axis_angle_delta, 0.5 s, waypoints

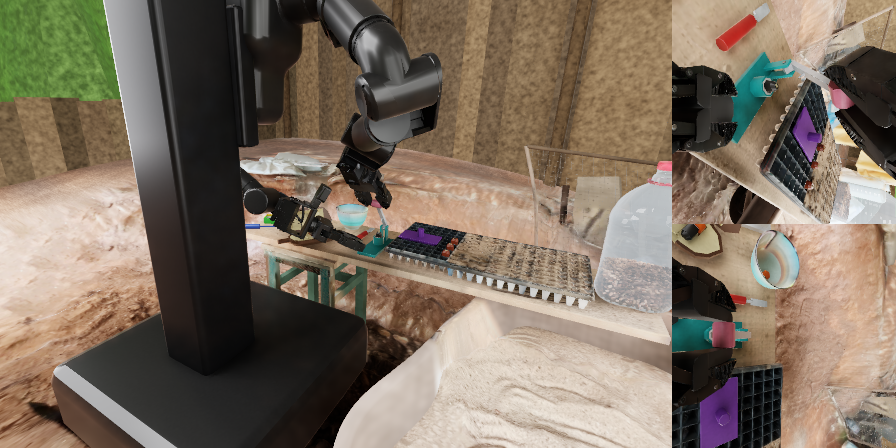R 280 -221 149, 71 0 -70, -1 -100 0, 30. L 224 -192 26, 58 -68 -45, -76 -66 1, 0. Camera -701 -649 447, 82 48 -32, 51 -86 0

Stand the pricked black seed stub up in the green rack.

right position: -2.3 0.1 -2.9; rotation: 0.31 0.95 -0.08 0.5; gripper: 4.5
left position: -1.3 1.7 2.5; rotation: 0.58 0.81 -0.07 0.1
